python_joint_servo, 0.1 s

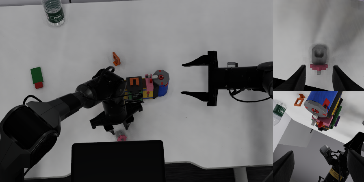R joints -5 98 -49 75 65 23, 327 -148 160, 27 85 -46, -90 5 -44, 68. L joints -43 111 -72 -9 59 -59, 235 47 56, -13 -5 -99, 33 -94 0, 33. Camera -193 17 1144, 45 -2 -89, -5 -100 0
right.servo_j([-0.089, 1.714, -0.858, 1.301, 1.139, 0.405])
right.gripper.move(0.068)
left.servo_j([-0.757, 1.937, -1.253, -0.150, 1.025, -1.026])
left.gripper.move(0.033)

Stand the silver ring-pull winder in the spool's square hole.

right.gripper.move(0.069)
left.servo_j([-0.764, 1.966, -1.221, -0.148, 0.964, -1.037])
left.gripper.move(0.034)
